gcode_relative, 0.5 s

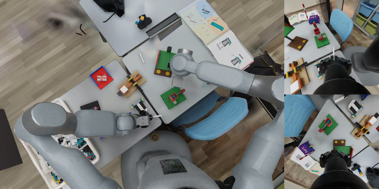R 533 -120 150, 24 -8 -97, 31 95 0, 5. L 285 25 57, 8 -49 -87, -100 -5 -7, 7. Camera 257 85 1165, 14 -2 -99, -10 -100 0

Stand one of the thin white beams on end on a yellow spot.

T1 G91 G1 X0.0 Y0.0 Z0.0 A0.0 B0.0 C0.0 S0.0
T2 G91 G1 X31.0 Y-3.4 Z31.5 A3.4 B-11.0 C-17.8 S0.0
